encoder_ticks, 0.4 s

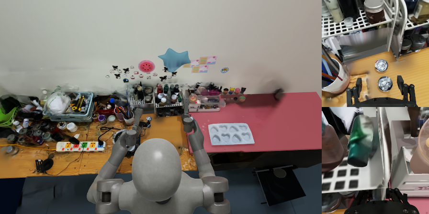R joints 23 9 -18 -82 26 40 -19, 645 -157 82, 87 4 -50, 5 -100 0, 21. L joints -15 28 28 -116 -60 54 42, 509 139 129, 79 -16 -59, -20 -98 0, 70. Camera -87 -15 1191, 56 2 -83, 0 -100 -3
2306,2149,1847,1112,2340,2503,1829,21,1877,2369,2366,725,1367,2658,2521,70

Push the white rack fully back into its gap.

2190,2157,1854,933,2345,2553,1783,22,1877,2369,2366,725,1367,2658,2521,70
